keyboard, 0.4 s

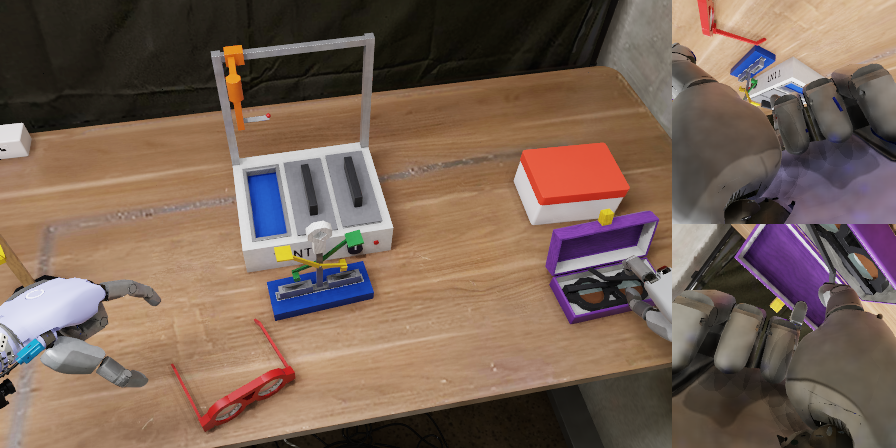R 450 799 502, -2 70 72, 11 72 -69, 20, tips -61 -146 229, -57 -172 229, -30 -142 132, -9 -145 128, 10 -152 121. L -246 695 346, 42 91 2, -3 0 100, 92, tips -69 121 215, -70 230 215, -24 158 120, -4 160 116, 15 165 107. Camera 885, 0 79 61, 100 0 0

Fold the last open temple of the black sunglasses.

R> r1 z3 L> z2
